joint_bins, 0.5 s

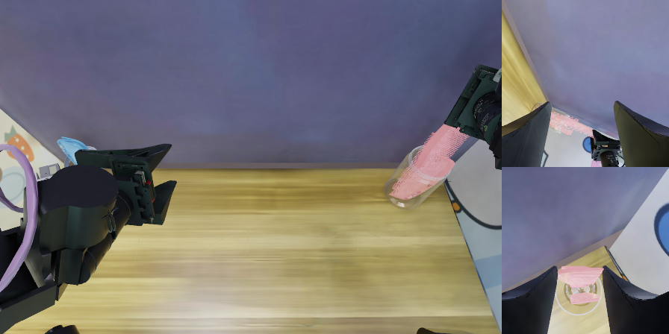R joints -4 74 73 -29 22 11, 377 -391 290, 78 -42 -47, -47 -88 1, 45. L joints -48 51 56 -35 -35 -112, 256 134 306, 90 -13 -42, 42 -1 91, 63. Camera 1 3 717, 53 0 -85, 0 -100 0

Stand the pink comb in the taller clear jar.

128 126 92 157 128 130 99 128 128 128 128 128 128 189
